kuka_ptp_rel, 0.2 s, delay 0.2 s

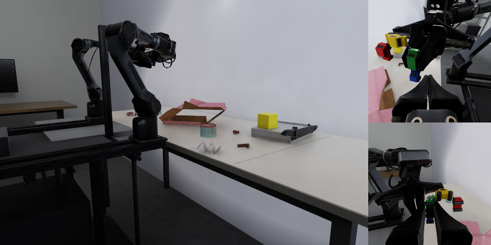R joints 19 60 -42 94 61 -102, 187 -40 360, 19 98 -8, 98 -20 -3, 14. L joints -35 68 -51 -73 46 88, 168 -22 323, 9 -93 -37, -99 -10 1, 0. Camera -471 -1174 271, 58 79 -18, 80 -60 -1

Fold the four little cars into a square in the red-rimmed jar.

R: GRIP(0.0)
L: PTP_REL {A1 1.62, A2 2.96, A3 -2.88, A4 0.10, A5 1.55, A6 0.56}
